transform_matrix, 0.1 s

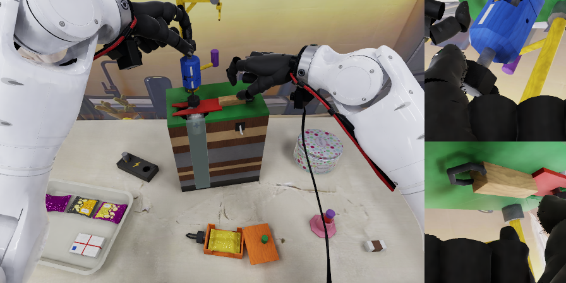R 562 -61 328, -6 71 -70, -95 -25 -17, 28, tips -32 -125 206, -19 -152 203, -30 -119 117, -5 -123 123, 0 -119 94. L 564 39 434, 9 -80 -59, 99 14 -3, 24, tips -3 122 219, 1 150 206, -11 112 130, -3 124 111, 16 121 105. Camera 71 -10 673, 69 2 -72, -2 -100 -4
right matrix: 0.298 -0.952 -0.064 0.562 -0.657 -0.253 0.710 -0.061 -0.692 -0.170 -0.701 0.328; gripper: 0.028; thumb: -0.032 -0.125 0.206; index: -0.019 -0.152 0.203; middle: -0.030 -0.119 0.117; ring: -0.005 -0.123 0.123; little: 0.000 -0.119 0.094
left matrix: -0.106 0.990 0.091 0.564 0.582 0.136 -0.802 0.039 -0.807 -0.032 -0.590 0.434; gripper: 0.024; thumb: -0.003 0.122 0.219; index: 0.001 0.150 0.206; middle: -0.011 0.112 0.130; ring: -0.003 0.124 0.111; little: 0.016 0.121 0.105

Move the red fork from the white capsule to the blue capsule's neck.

right matrix: 0.200 -0.979 -0.049 0.569 -0.812 -0.194 0.550 -0.059 -0.548 -0.071 -0.834 0.321; gripper: 0.030
left matrix: -0.107 0.990 0.092 0.564 0.582 0.137 -0.802 0.039 -0.807 -0.032 -0.590 0.434; gripper: 0.000; index: 0.001 0.151 0.206
